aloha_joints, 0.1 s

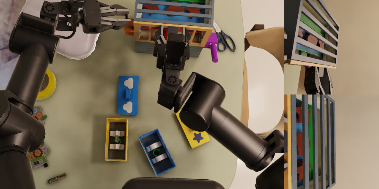R joints -30 -18 54 -100 -54 21 -64, 561 -21 258, 93 -4 -36, -4 -100 -1, 56. L joints -54 25 -56 -36 42 -13 -69, 599 121 259, 17 -95 -26, -98 -18 0, 24. Camera 163 45 1168, 22 1 -97, 5 -100 0
[-0.949, 0.436, -0.972, -0.631, 0.733, -0.233, -1.212, 0.23, -0.528, -0.314, 0.939, -1.743, -0.937, 0.375, -1.109, 0.53]

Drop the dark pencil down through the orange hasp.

[-0.950, 0.428, -0.972, -0.618, 0.732, -0.240, -1.215, 0.28, -0.525, -0.315, 0.942, -1.737, -0.941, 0.381, -1.106, 0.53]
